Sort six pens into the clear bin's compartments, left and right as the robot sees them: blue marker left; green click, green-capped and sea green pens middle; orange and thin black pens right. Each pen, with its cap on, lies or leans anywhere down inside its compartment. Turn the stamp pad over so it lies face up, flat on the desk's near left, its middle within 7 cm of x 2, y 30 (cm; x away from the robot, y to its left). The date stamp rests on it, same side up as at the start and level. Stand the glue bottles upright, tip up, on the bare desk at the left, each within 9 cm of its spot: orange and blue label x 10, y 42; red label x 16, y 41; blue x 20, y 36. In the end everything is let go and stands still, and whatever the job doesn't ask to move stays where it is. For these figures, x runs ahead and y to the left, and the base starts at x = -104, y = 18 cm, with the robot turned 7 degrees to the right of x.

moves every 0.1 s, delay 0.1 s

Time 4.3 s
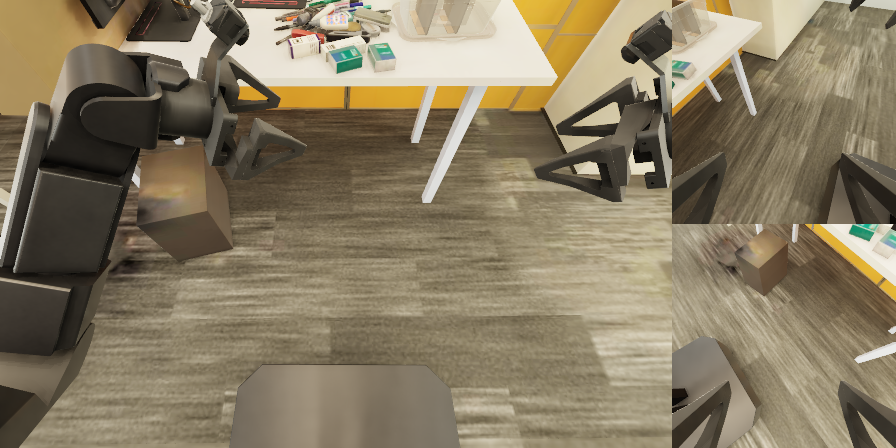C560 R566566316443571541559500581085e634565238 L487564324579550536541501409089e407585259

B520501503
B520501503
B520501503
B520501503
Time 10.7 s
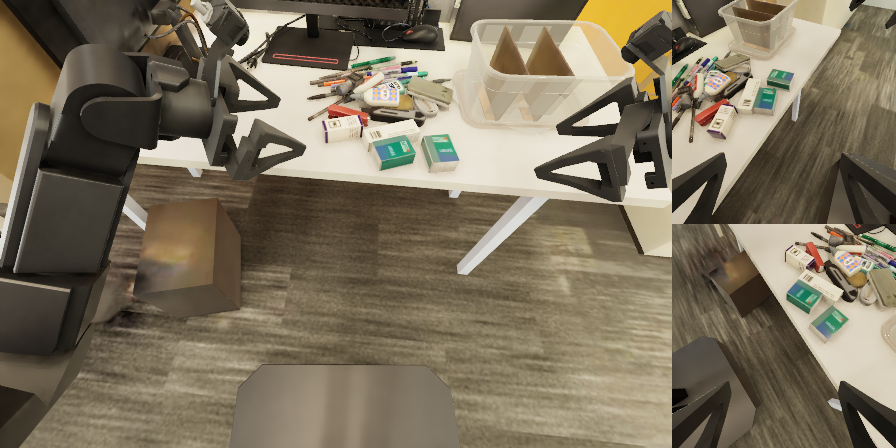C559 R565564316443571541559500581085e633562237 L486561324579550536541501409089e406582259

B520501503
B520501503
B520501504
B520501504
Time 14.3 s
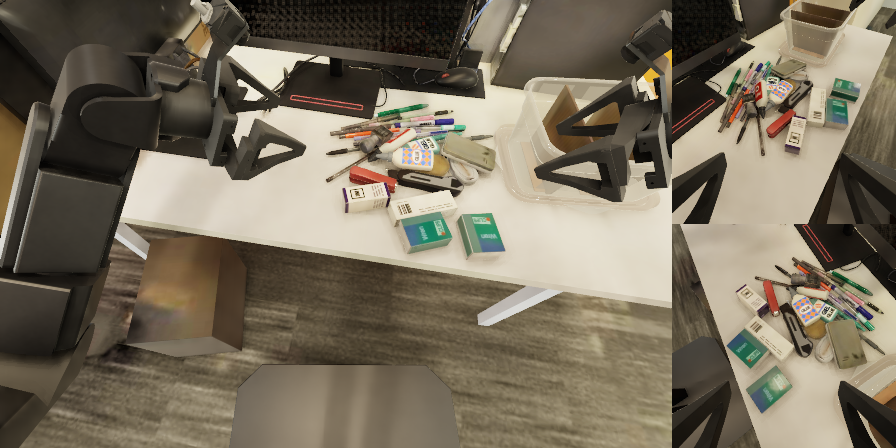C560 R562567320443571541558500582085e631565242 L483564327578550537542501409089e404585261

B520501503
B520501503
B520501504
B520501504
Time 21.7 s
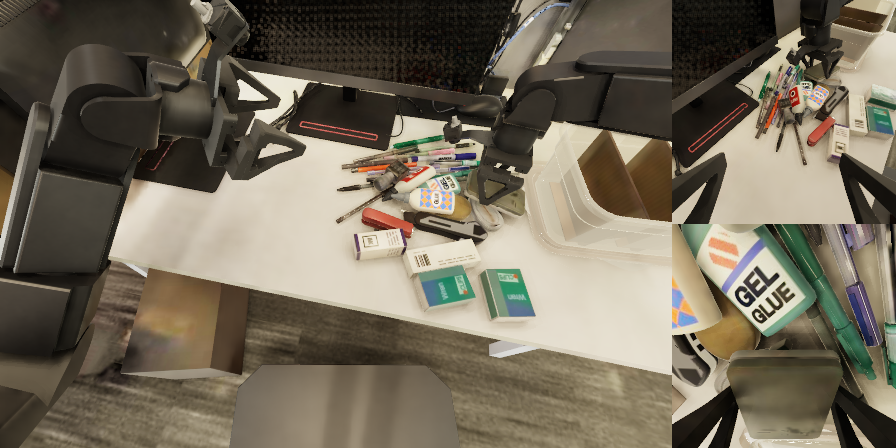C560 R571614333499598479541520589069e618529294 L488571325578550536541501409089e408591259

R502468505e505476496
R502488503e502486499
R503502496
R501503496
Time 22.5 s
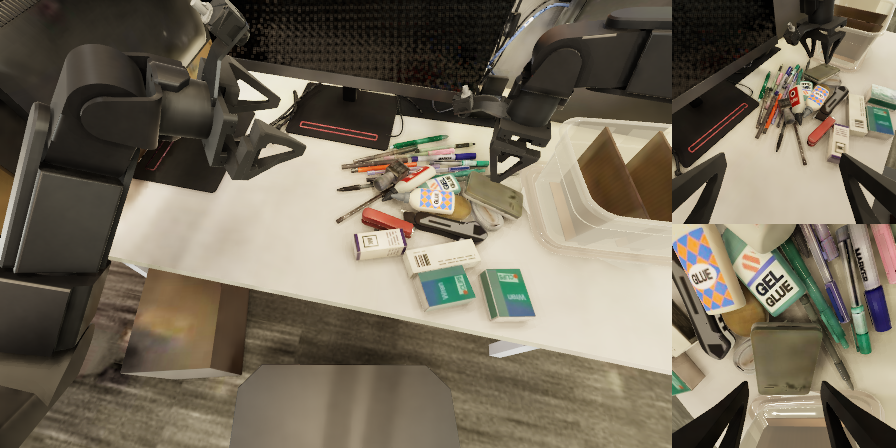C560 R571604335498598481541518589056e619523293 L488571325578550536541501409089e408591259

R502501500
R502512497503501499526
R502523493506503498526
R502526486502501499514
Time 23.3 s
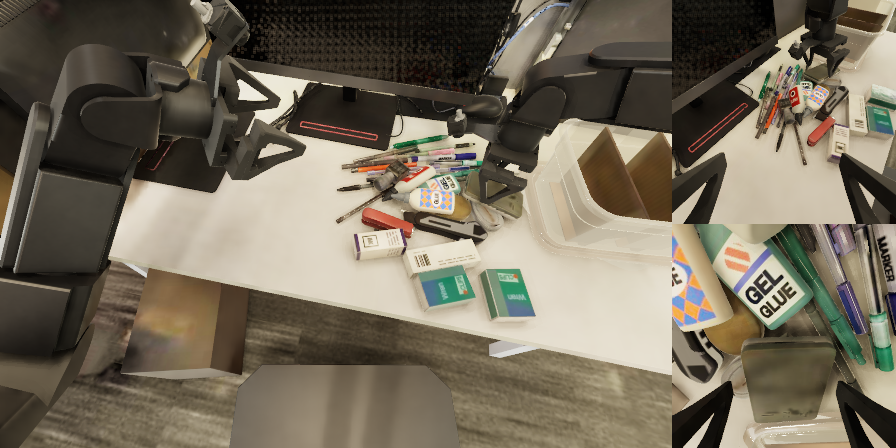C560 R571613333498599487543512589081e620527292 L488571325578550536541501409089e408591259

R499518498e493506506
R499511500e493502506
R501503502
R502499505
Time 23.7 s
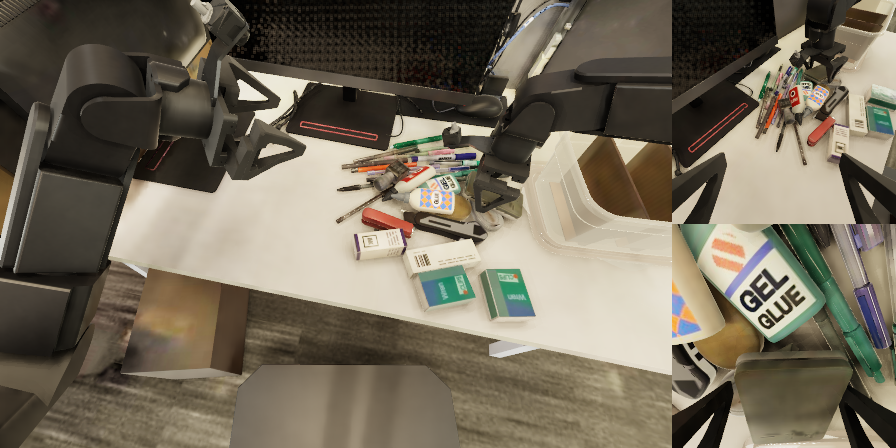C560 R570618332499599486543513589081e618529293 L488571325578550536541501409089e408591259

R501500503
R500500502500500500460
R500500502500500500460
R500500503500500500460
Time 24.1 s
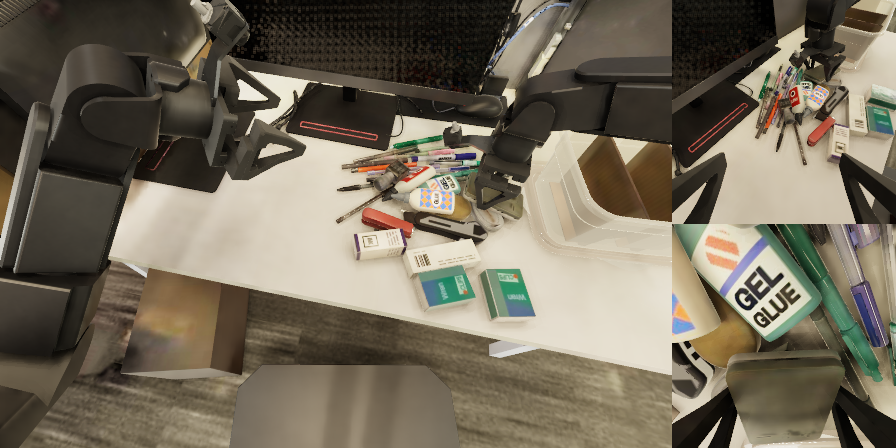C560 R571618332499599486543513589069e618529294 L488571325578550536541501409089e408591259

R500500502500500500460
R500500502500501500460
R501494503
R501488505
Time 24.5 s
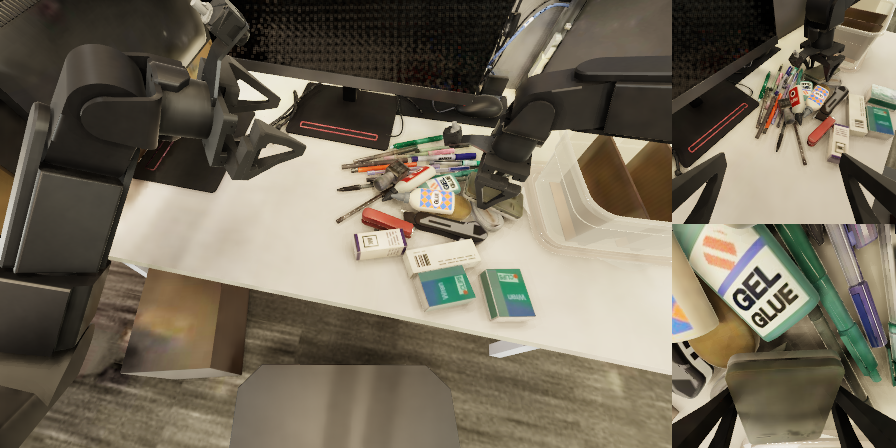C560 R571618332499599485543514589069e618528294 L488571325578550536541501409089e408591259

R501479506
R502474506
R501473503
R501473501
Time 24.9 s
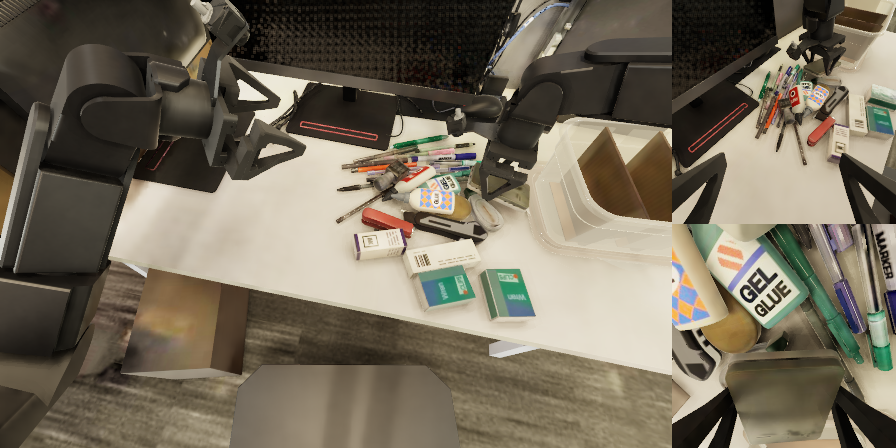C560 R571611334500599485544514589069e619525293 L488571325578550536541501409089e408591259

R500482501
R499491501
R500496499
R500497499
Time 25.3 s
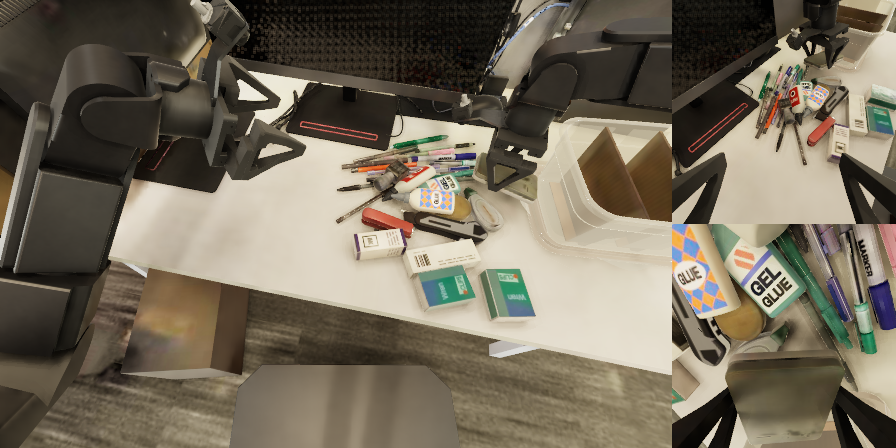C560 R571607334499599485543514589069e620523292 L488571325578550536541501409089e408591259

R501497500
R501497500
R501497500
R500498500
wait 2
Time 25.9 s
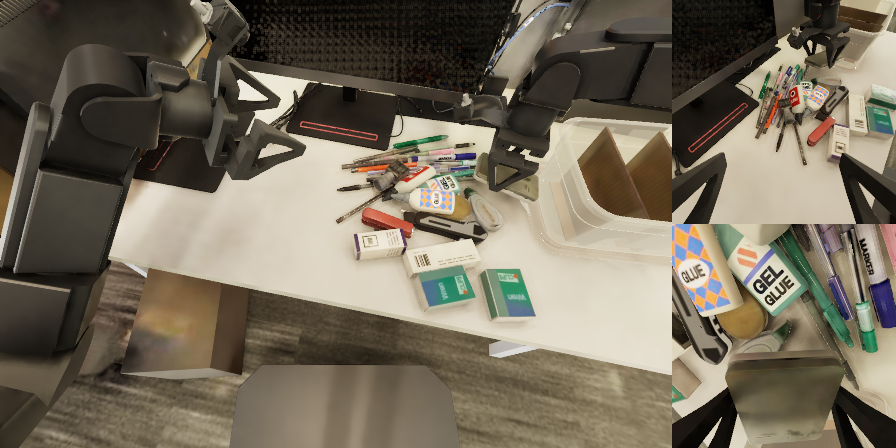C560 R571606334499599486543514589069e621522291 L488571325578550536541501409089e409592259

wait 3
R496491499503498505490 L509501499501503493500
R492483497506496511490 L517502498503506487500
R491478496507496513490 L520509498501506484500
R492479495506495513490 L522509499500506483500
R490480494506495513490 L520507501501506484500
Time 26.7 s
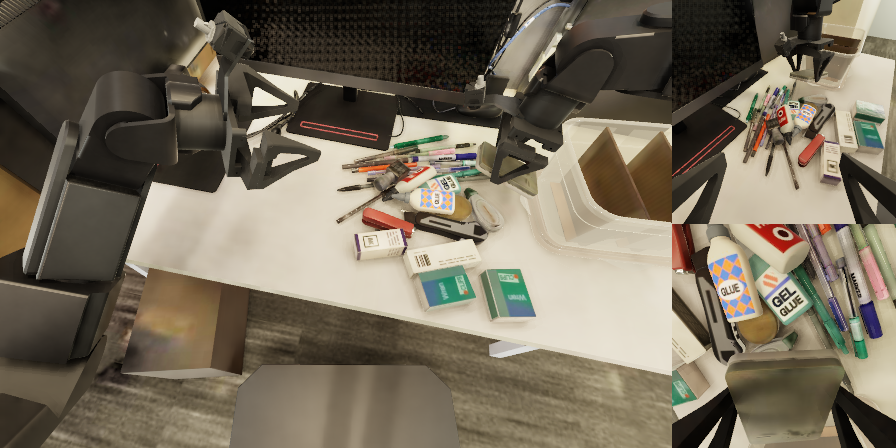C560 R567600333484598492537513592069e625521287 L495571323589534531532500405089e412595257

R491480496507496512490 L519507503501505484500
R491480495507495512490 L520507503501505484500
R490480495506495513490 L521508502501506484500
R491480496506496513490 L520507502500506484500
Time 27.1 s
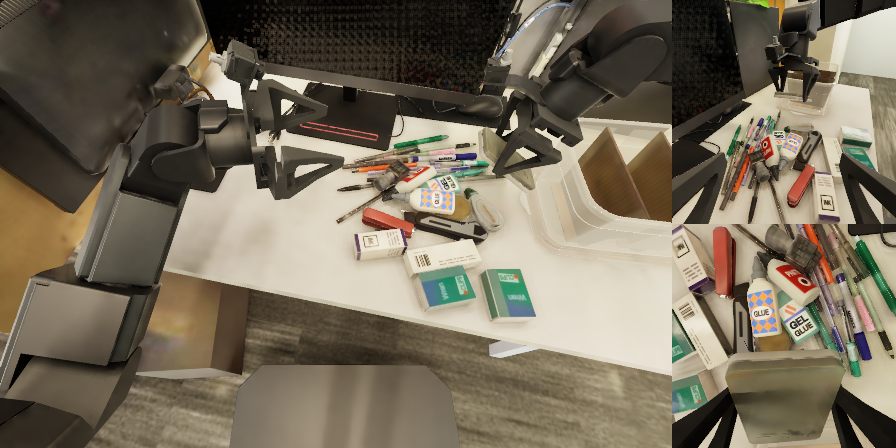C560 R562590331462593500526511596069e631519280 L504572322598508520520499402089e422601255

R492481496506497512490 L519508503500505484500
R492483495506496512490 L520508502501505484500
R492485494505496511490 L521508502500506484500
R493488494504497510490 L521507503500506484500
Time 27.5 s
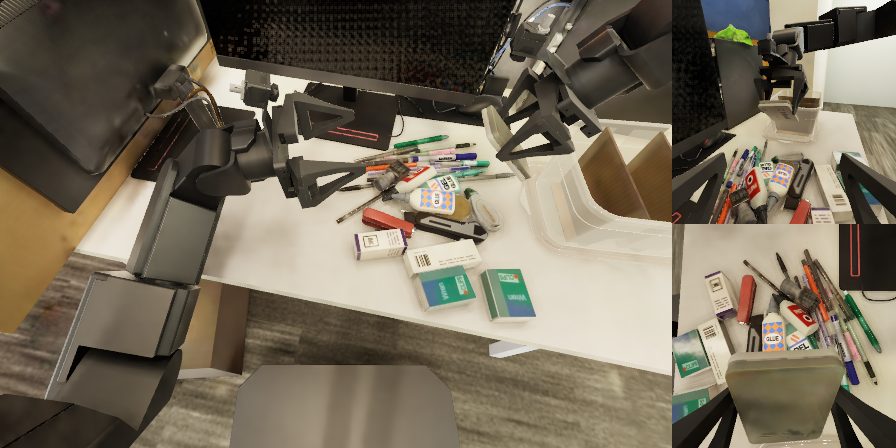C560 R559581330448585506520506598069e634519276 L510573321599488511511501401089e431605255

R493491494503497510490 L520507504500505484500
R493495494501497511490 L513503506499503490500e519503505
R493496494501497511490 L506500507498500496500e501498506
R495497496501498512490 L500502503
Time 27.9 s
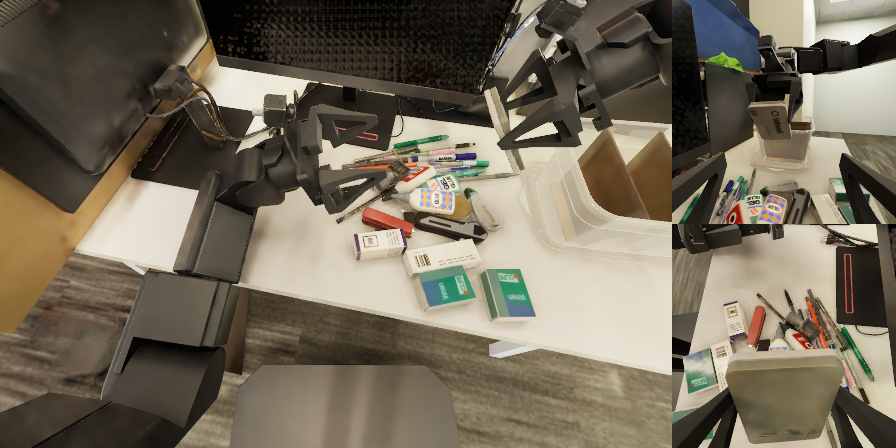C560 R554574328432573508513502599069e636520272 L517575321595470505506499400089e442608256

R495496496501498513490e505515493 L499500502
R495498497501499513490e504517494 L500498502
R494498499501499515490 L500498502
R495497498500498516490 L500498502e490496506
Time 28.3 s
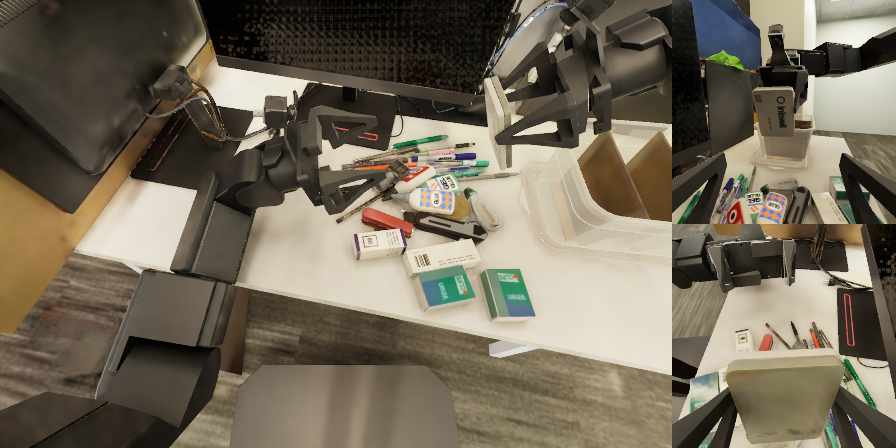C560 R550569326417556506508500600069e638525270 L516575321595471505506500400089e441607256

R495499499499499516490 Le489496505
R494500500499499516490 L500502499
R492501499499498517490
R491501500498498516490 L501498500
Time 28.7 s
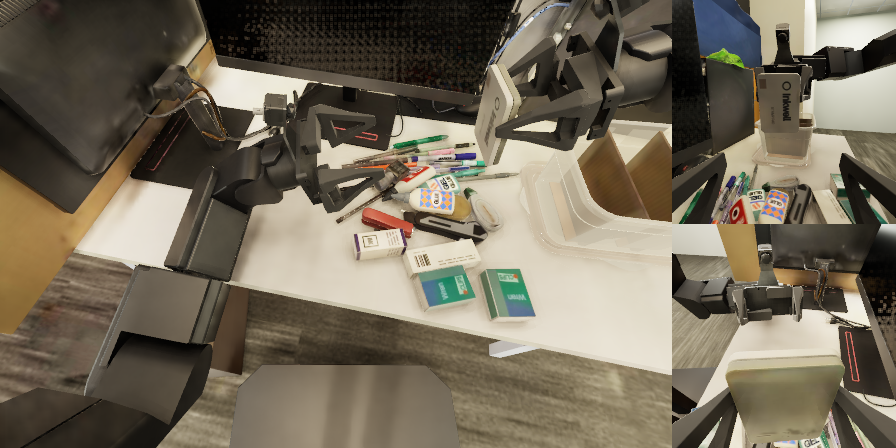C560 R547565325407535504504500600069e638529269 L516575322596472505506500400089e439606257

R490503499498497514490 L501498500
R490502499499497514490 Le492497503
R491502500498498515490 Le490496503
R491503500498498515490 L498502498
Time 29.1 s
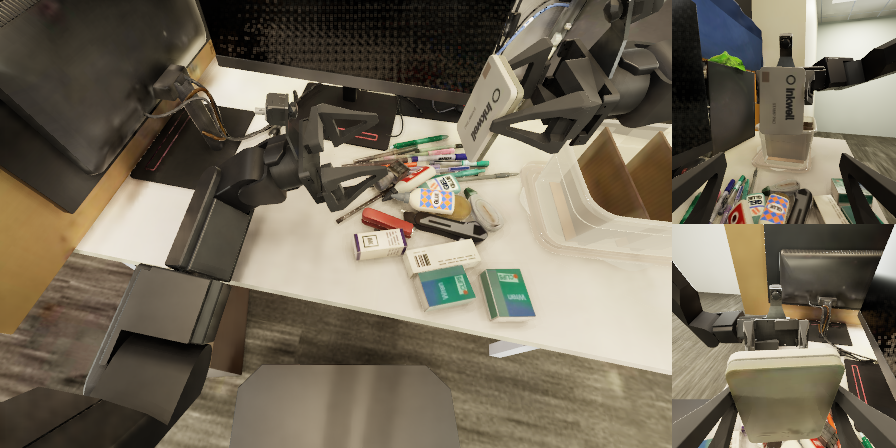C560 R543561324401510499499500600069e636536271 L517575322595471505505499400089e438606258

R490503500498498514490 L498499500
R490502499498498514490 L500498500
R490501499499498515490e490530503
R494505500498499508490e493522502 L514495501
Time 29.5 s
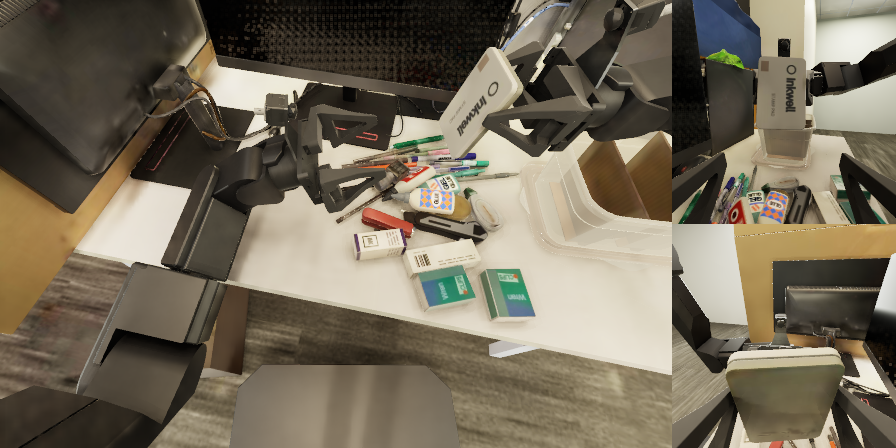C560 R540559323400492495496498600069e634542272 L516575322596471505506500400089e437606258

R497508501497500503490 L528492501e514500510
R500506501 L532488499e518500510
R500506502 L532486496501503497500
R500506502 L528489498
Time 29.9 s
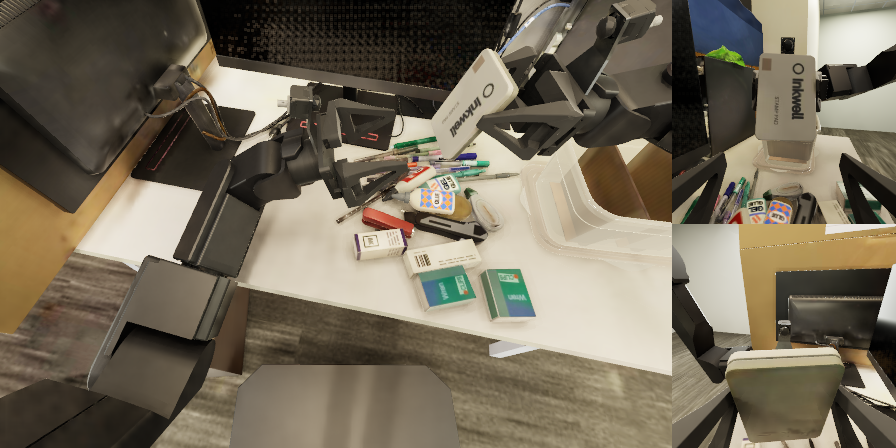C560 R539559323401487494494499600069e633547273 L524573323596473506507500400089e440605261

R500506501 L524491499
R499505500 L520493499
R499503500 L516495499
L514495500
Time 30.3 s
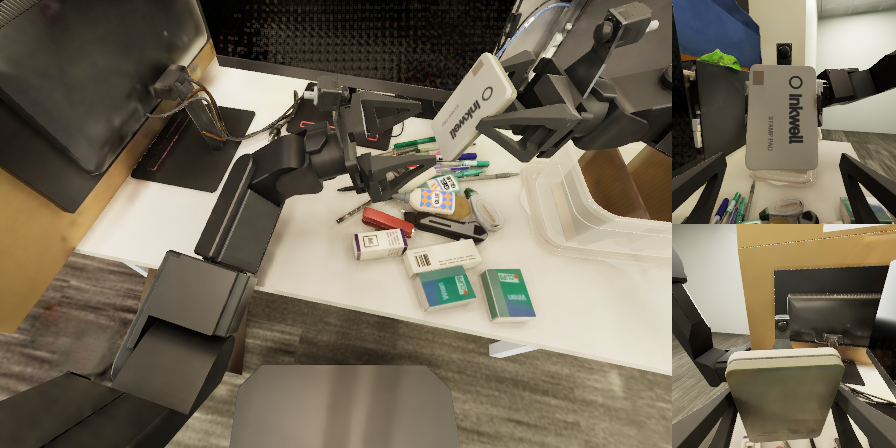C560 R539561323401487495495500600069e633547272 L531570323596472506506500400089e446605263

L514496500
L514496499
L513496499e503498505
L513497499e502498506
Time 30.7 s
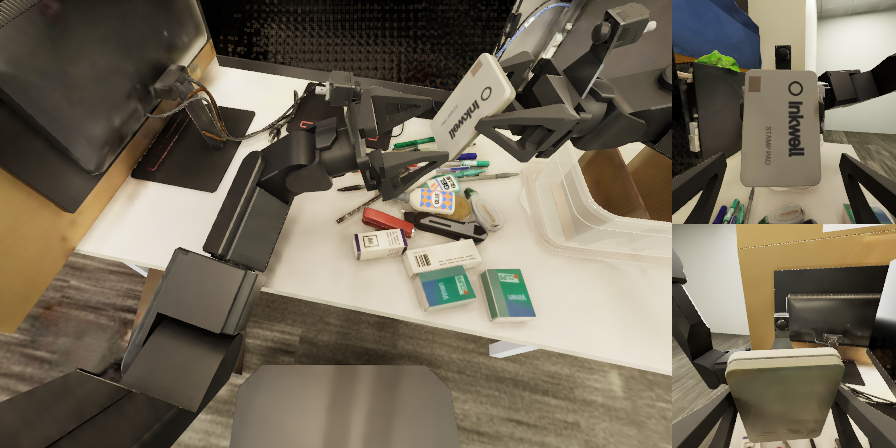C560 R539561323401487495495500600069e633547273 L535569323595471506506500400089e448605264

L511499499
L506500500499500500468
L504500500499500500468
L504500499499500499483
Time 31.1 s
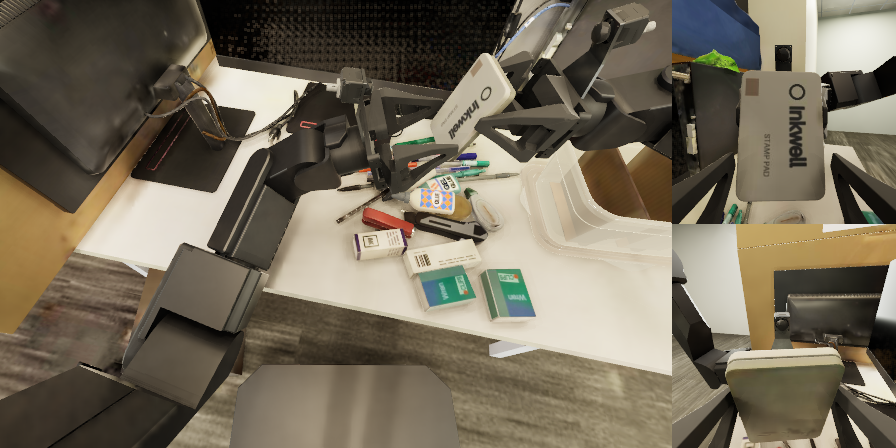C560 R539561323401487495495500600069e632547273 L537569323596472506506500400068e448605265

L504500498499501499491
L503500498499501499491
L503500499499501499491
L504500499
L503500499
L503499498
L503498498
L503498498
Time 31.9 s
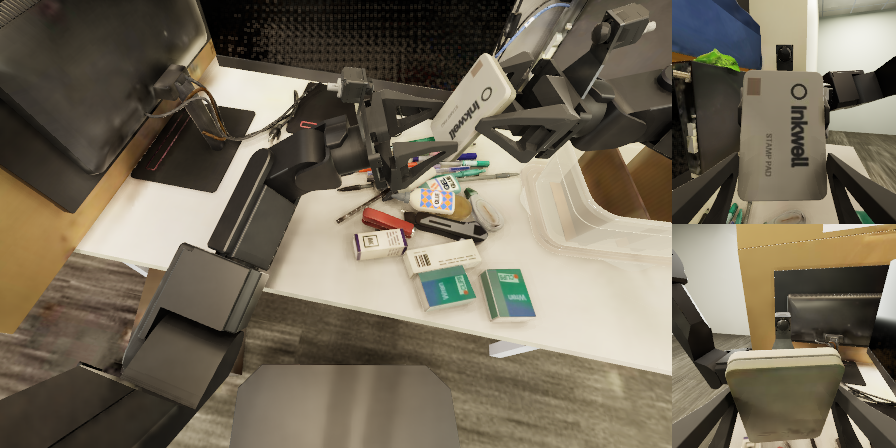C560 R539561323401487495495500600069e633547273 L537569323596472506506500400068e448605265

L503499498
L503498498
L503498498
L502498498
L502499498
L502500499
L502500499
L502499499
L502499499
L502499499
L502499498
L501499499
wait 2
R499501500501500500518 L501499499
R499501500501500499518 L501499499
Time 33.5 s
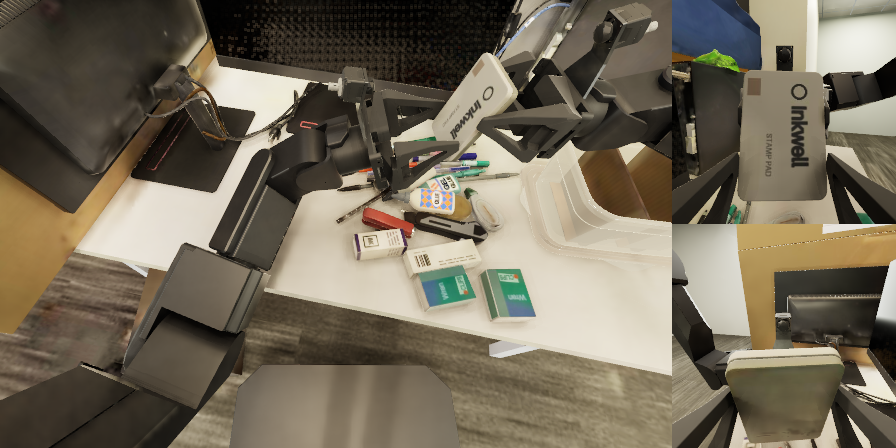C560 R540560323401486495495501600069e633547272 L537568323596471506506499400068e449605265

R499501500500500499516
L495502504
L493504505501497502490
L493504506500497502490
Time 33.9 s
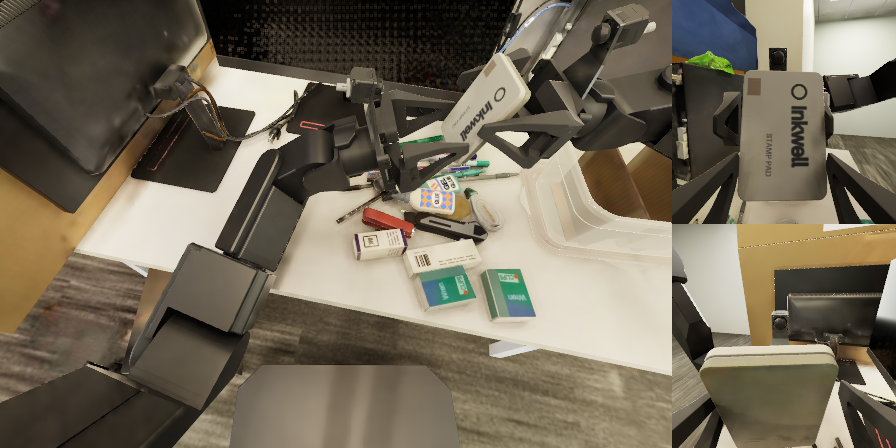C560 R539561323401487495495500600085e633547273 L539568322595470504504499400068e450605265

L494504504
R506500500 L495502502
R512501501 L495502502
R520508503501501498500 L484510497499498508490
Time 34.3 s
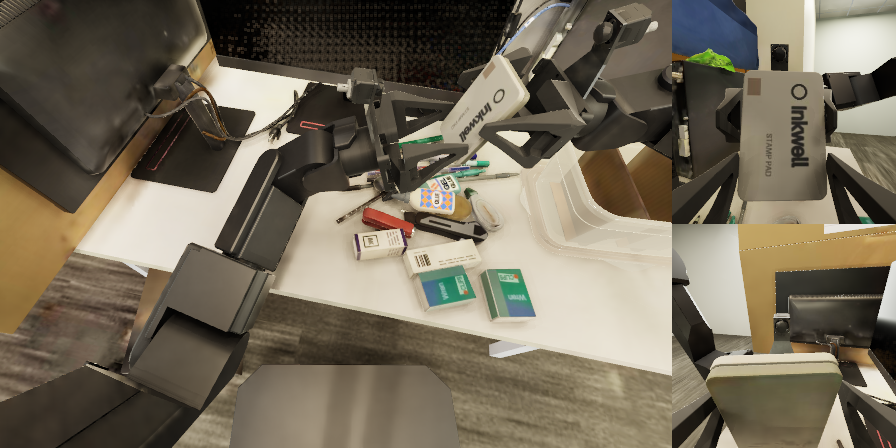C560 R540560322401486493493500600085e633547272 L539568322596472505505499400068e447605265

R527514507501502497500 L473518492497497515490
R522513507499503497500 L478515490499498511490
R511515508501502491460 L482517486499498511490
R504516506503498486460 L482519485497498515490
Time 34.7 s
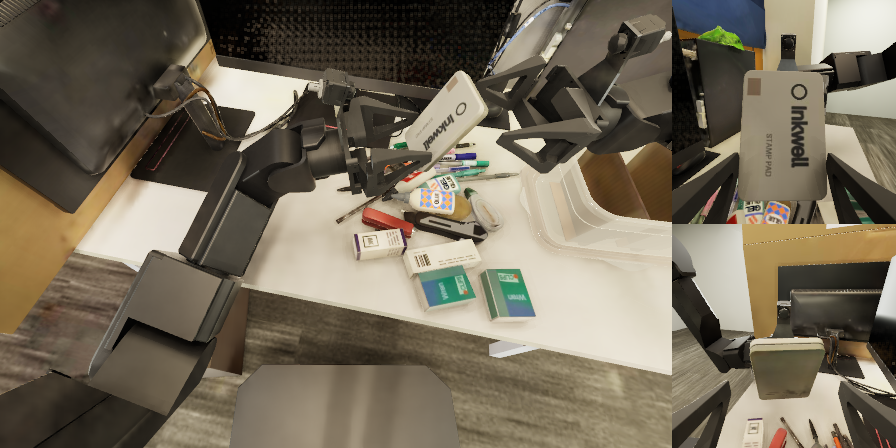C560 R546565323401492493493499600071e633547271 L529574322599489511511497401059e437604262

R503509506503498490464 L483514485498499511500
R498506509504498490484 L480517488498498513500
R493513506504496484500 L479520485496498516500
R500500500500500500500 L500500500500500500500
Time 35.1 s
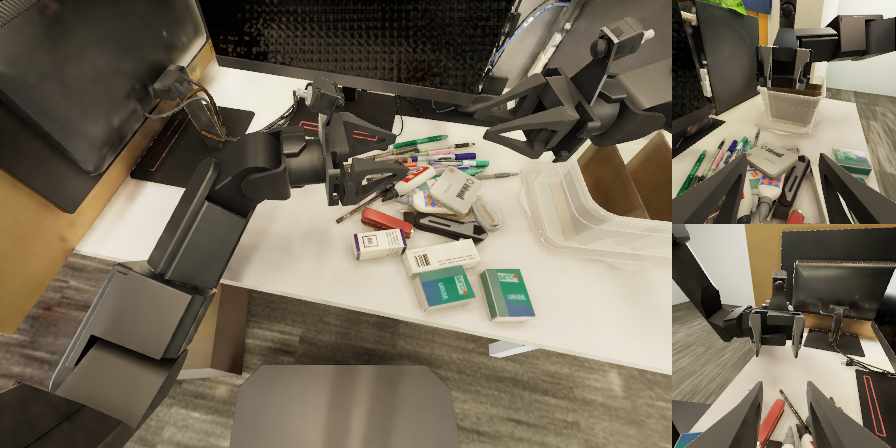C560 R546570325401509489489497599034e633545273 L522578319599506514515496401056e430603259

R500500500500500500500 L500500500500500500500
R501512499500500493500 L503506501497499504500
R501504499 L499502498
R502496501 L501501498
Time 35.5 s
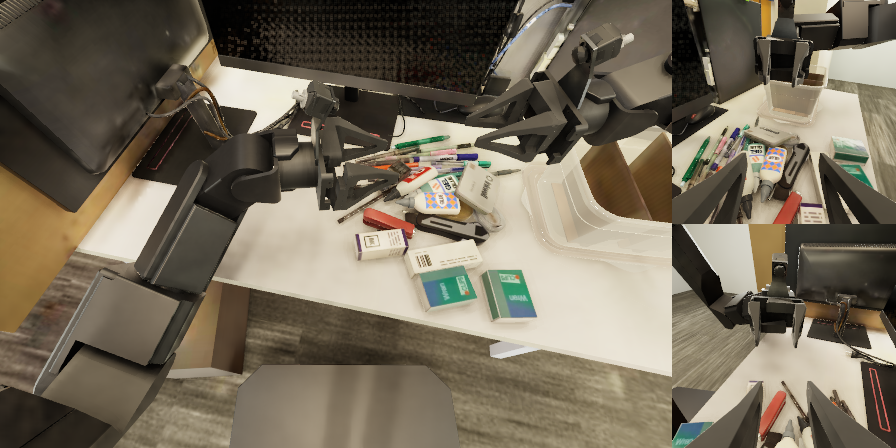C560 R544572324402512488487498599034e632544275 L520579319598509515516495401056e428603258

R501497501 L501501498
R501498501 L501501498
R502498501 L501502498
L501502499
L501502499
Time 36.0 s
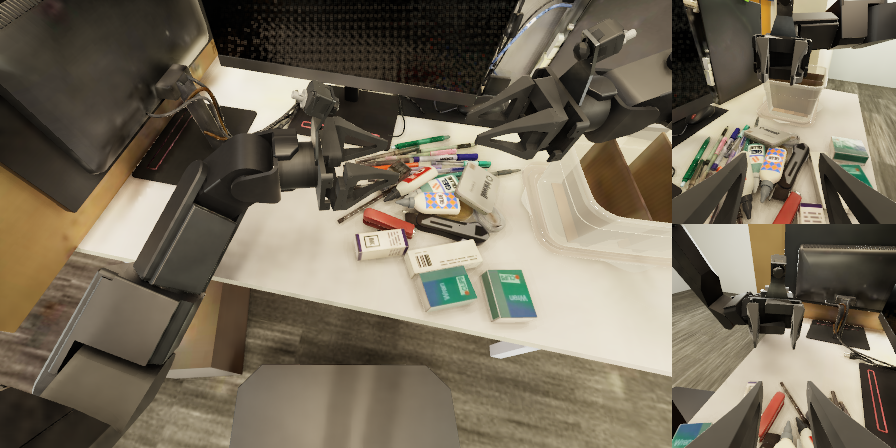C560 R544571325402512488487497599034e632544275 L521579318598509515516495401056e427602258

hold
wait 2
R502502500502499497540 L487501492499499505500
R502505500505498494540 L475501483497497509500
R502504501506497493534 L470499478498497510500
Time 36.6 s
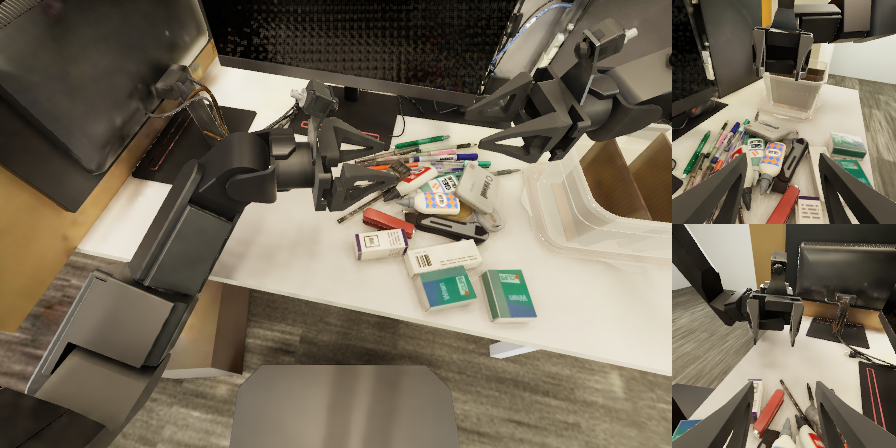C560 R545572325402516487487495599058e632543275 L518580317597515516517494402056e425602257

R501502500506497494515 L472500475498497509500
R500501503507497494506 L471497477498497509500
R499501501506497494500 L470497479498497509500
R498501502506497494500e499489505 L470498480499496510500
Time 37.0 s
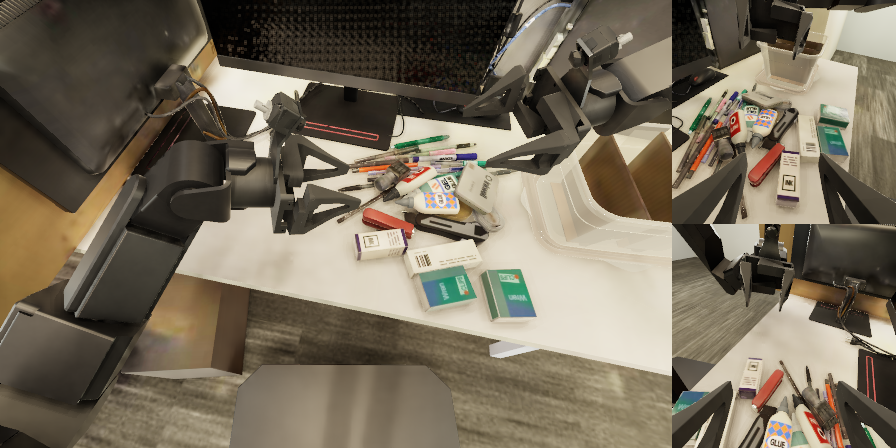C560 R547575325405528485482490598082e632542276 L506581308593531519522492403056e412598250

R498501501507497494500e499488505 L470497478498496509500
R499503499505497493500 L472497477498497509500
R500506497505496493500 L471498479498496510500
R501506499506497492500 L470497479498496510500
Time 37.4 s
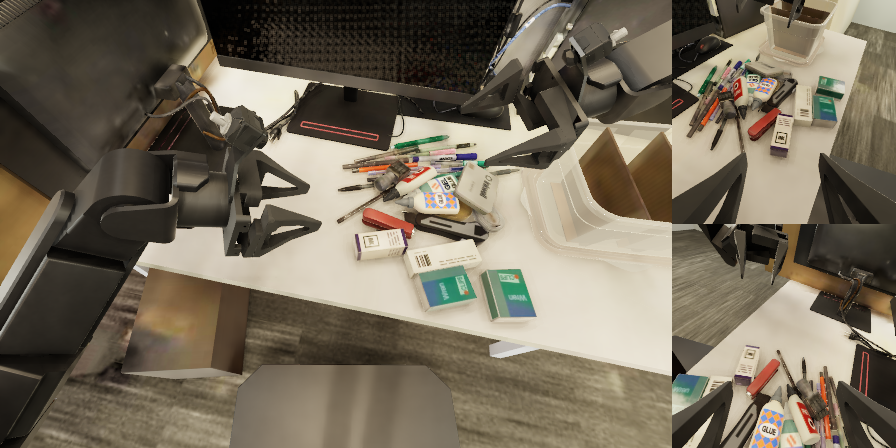C560 R547576326409538485477483596082e632538277 L494581301586546522529492405056e401591243

R499502500505497494500 L471498479498497509500
R500501500506496494500 L471498479498497509500
R500504500506497493500 L470499479498496510500
R498502499506497494500e499489504 L471499479498496510500
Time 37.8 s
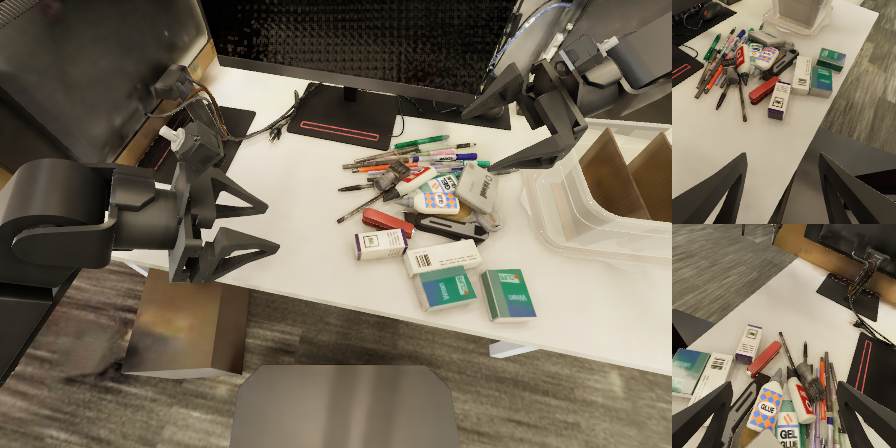C560 R549579326414550485472479593082e632537278 L482581293577559524535493407056e390583235

R498502500506496494500e498487505 L471499479498497510500
R501505498505496492500 L471499478497497511500
R501506499505497493500 L470500480497496511500
R501506499505497493500 L472498479498497510500e477457475
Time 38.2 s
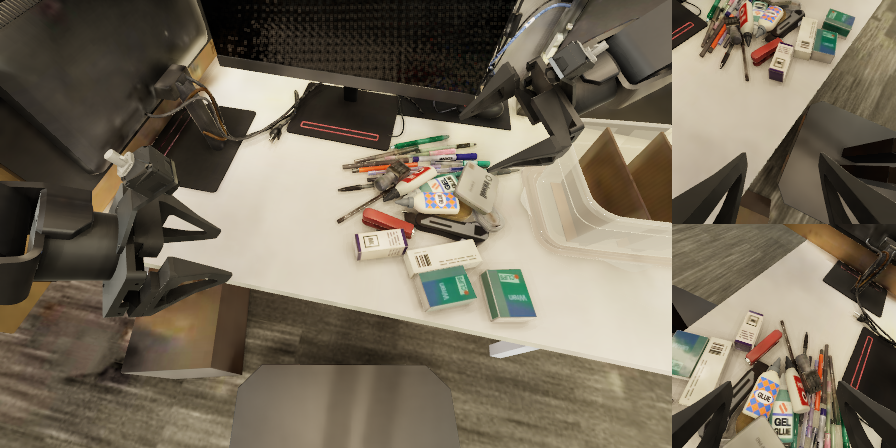C560 R549580326420559486465474590082e631533279 L470581285566571525541494409056e380570225

R500504499506496493500 L470499479497496510500e479453473
R499504499506496493500 L470500479497497511500
R498503499505496494500e498490504 L472500480497496510500
R499504499505496493500e498489504 L471499479497496511500
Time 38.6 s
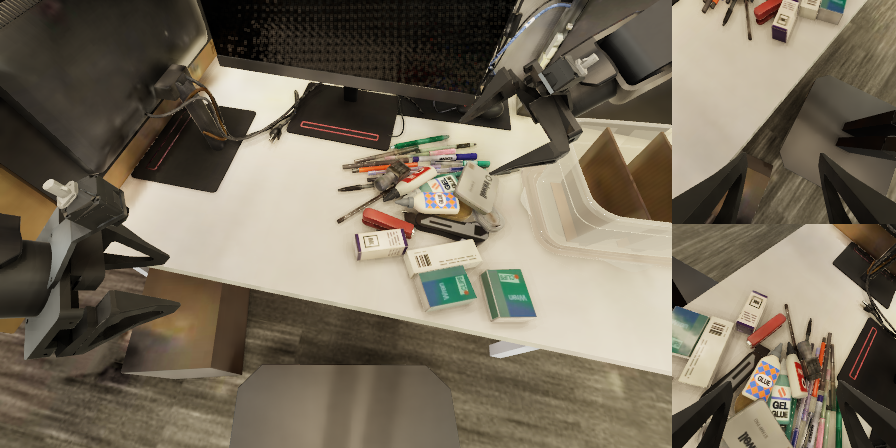C560 R550582326428568489459471587082e631531279 L458581276553581525546497411056e373554215

R500504499505497493500 L472499480497497511500
R499506499507496492500 L485498490500498505500
R500508499508495490500 L496498499e498487493
R498505498508494490500 Le497487499
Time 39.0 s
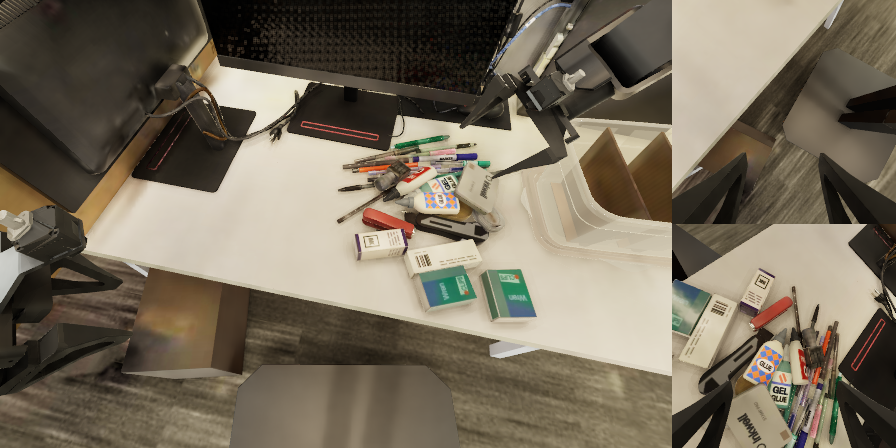C560 R552585327439579494451469582082e631528281 L450580271544586525550500413056e372546205

R497506499508494490500 L497501498
R496506498508494490500e494490508
R497507498508494490500e494490508
R498506498508494489500
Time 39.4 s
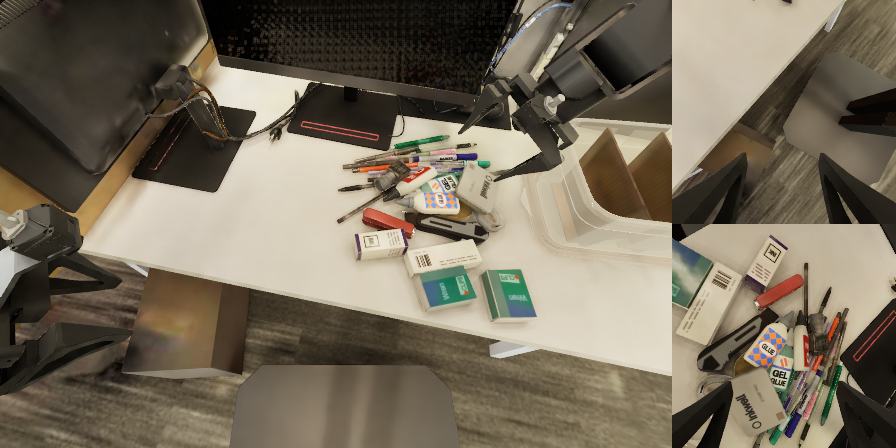C560 R554587327452588501442468575082e629526282 L449580271543587524549500413056e372543205

R497507498507494490500 Le498493501
R496507498507494490500 Le498493502
R497507500508494490500
R497507498509493489500
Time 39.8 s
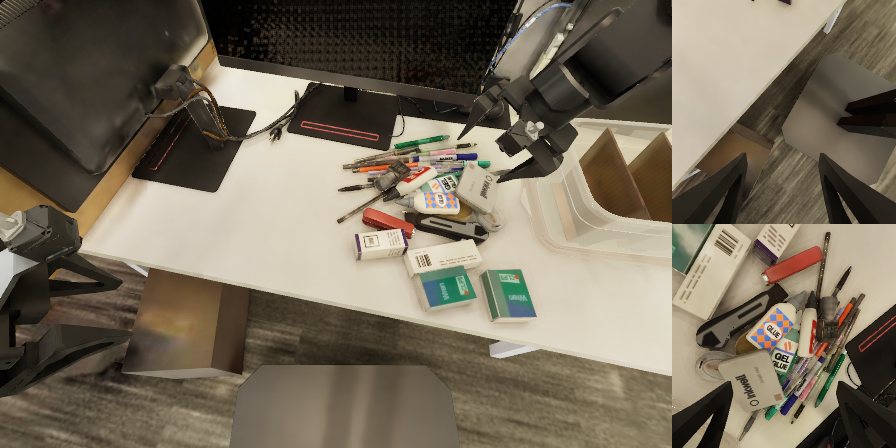C560 R555590328465593508434469569082e628524284 L449581270543587524550499413056e372543205

R498508499510493487500
R497509498509493487500e489492512
R498510499510493487500e488492513
R500510499509493488500
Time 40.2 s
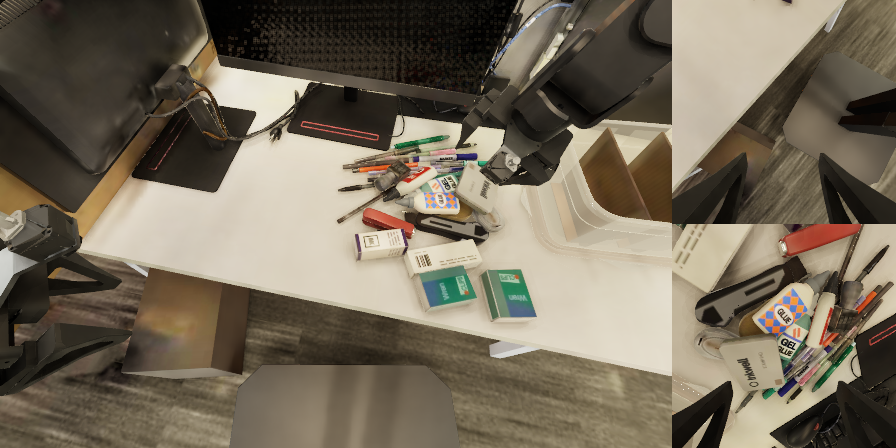C560 R557593329483596521424474560082e625523287 L449580270543587524550500413056e371542205

R499511499507493490500
R499512499506495491500
R499513498504495492500
R500513498502496495500
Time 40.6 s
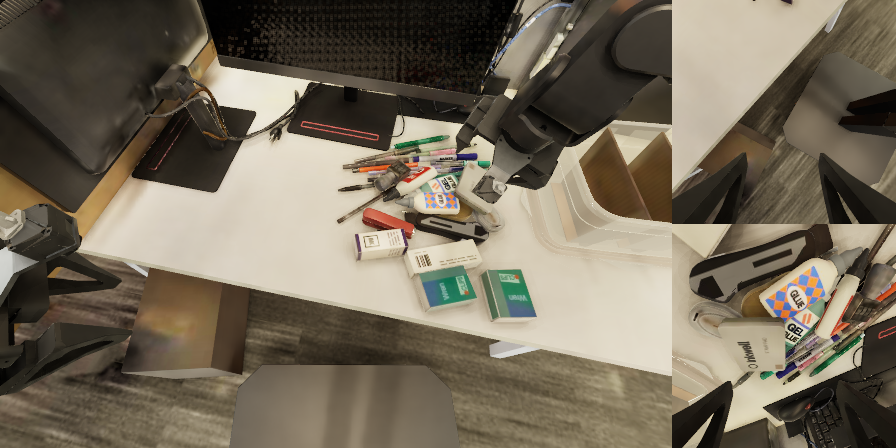C560 R560596331497594533416479551082e622522290 L449580270543587524550500413056e371542205

R501514499502497496500e494500506
R503518499500498497500e496501504
R506517500499498498500
R501508503
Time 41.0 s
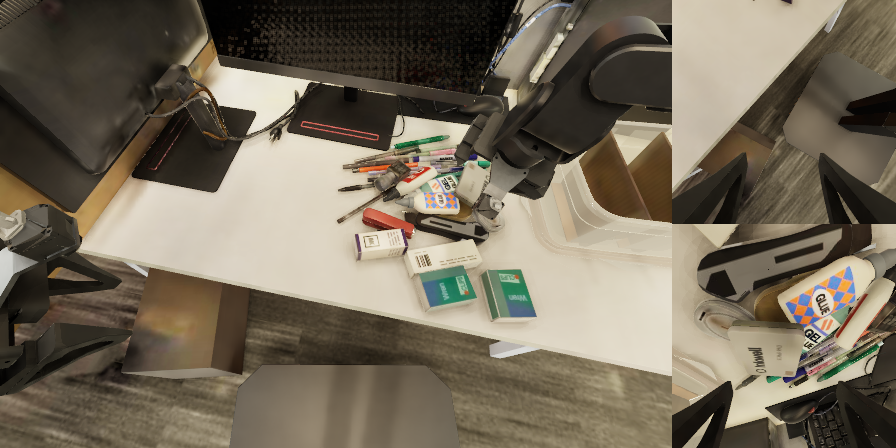C560 R562601331500594535414482548082e621522291 L449580270543587524550500413056e371542205

R504509501
R505511502
R507512502 Le499495502
R507513501 Le499495502
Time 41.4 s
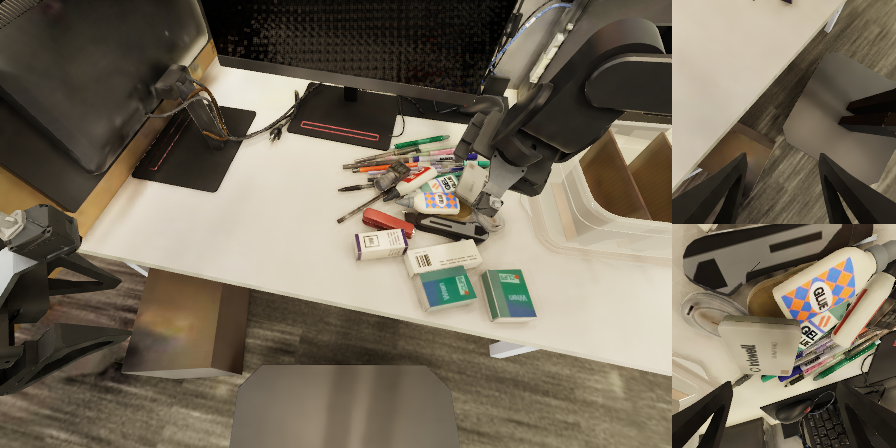C560 R562602333499593536414481547082e621522291 L449580271543587524550500413056e371542205

R507514500
R507514500
R508513500
R506511499
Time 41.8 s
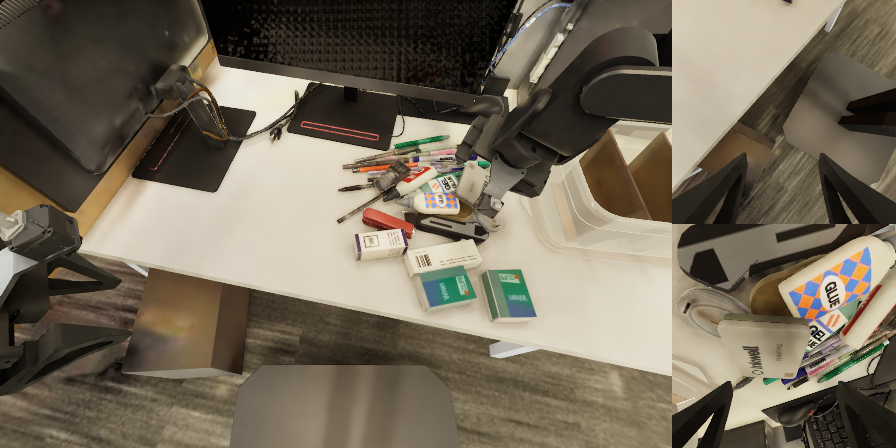C560 R564604334499593536414481547082e622523291 L449581270543587524549500413056e371541206

R504509498
R503508498
R503507498
R502507498
